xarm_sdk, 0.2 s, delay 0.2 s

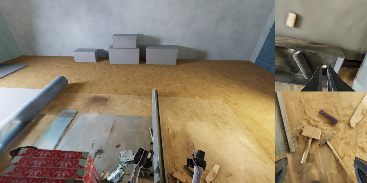R 277 -270 431, 46 0 -89, 0 -100 0, 90. L 316 158 73, -1 1 -100, 34 -94 -1, 6. Camera -512 7 1625, 81 26 -53, 30 -95 0
right.set_servo_cartesian([276.7, -269.7, 430.6, 179.7, -27.1, 0.1])
right.set_gripper_position(850)
left.set_servo_cartesian([316.3, 157.8, 72.8, -179.4, 0.5, 20.1])
left.set_gripper_position(53)

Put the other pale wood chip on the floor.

right.set_servo_cartesian([276.7, -269.7, 430.7, 179.7, -27.1, 0.1])
left.set_servo_cartesian([362.4, 182.4, 50.9, -179.0, 0.8, 23.6])
left.set_gripper_position(7)
